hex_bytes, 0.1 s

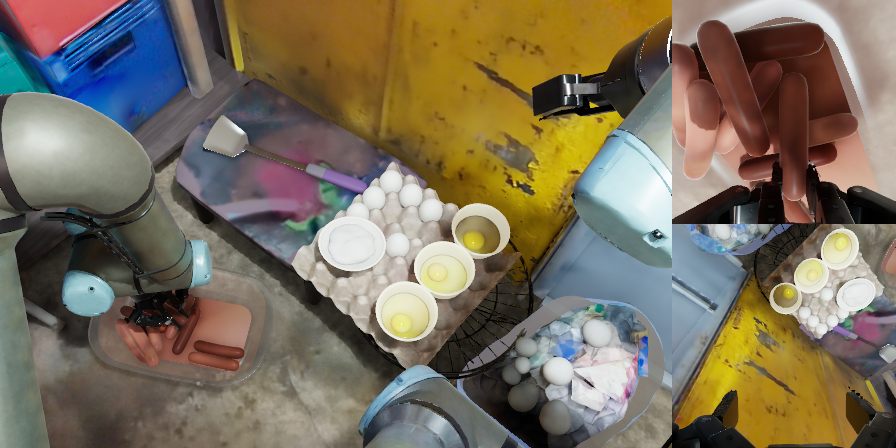R 263 505 400, -1 88 48, -100 2 -7, 87. L -300 1177 404, 33 91 -24, 60 0 80, 21. Camera 1232, 1 89 46, 100 -1 0

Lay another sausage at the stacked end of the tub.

8008008008008008000127A580F76681681B7F3C4B
